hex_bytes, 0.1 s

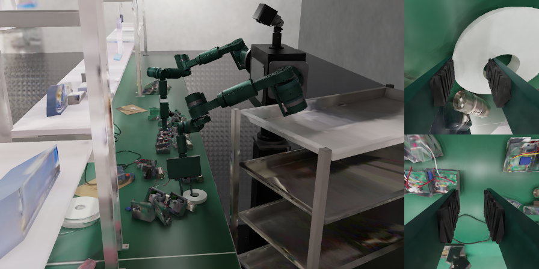R -206 708 2065, 0 100 4, 14 4 -99, 26. L -70 867 1602, 10 95 -29, 99 -9 6, 36. Camera 891, 0 34 94, 100 0 0

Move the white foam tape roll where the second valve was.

800800800800800800AF2800800800800800800A2B
